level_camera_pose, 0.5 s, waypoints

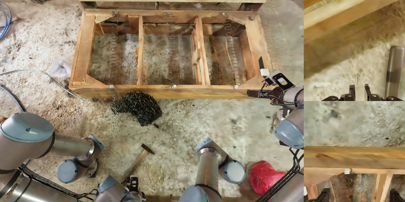R 495 633 233, -2 89 45, -100 -2 0, 88. L -79 953 -252, 0 100 -1, -88 0 47, 17. Camera 1044, 1 96 28, 100 -1 0
R624658308498589545400498500088 L480738187500600499412500547017

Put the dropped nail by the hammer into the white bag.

L481748187500600500413500549017
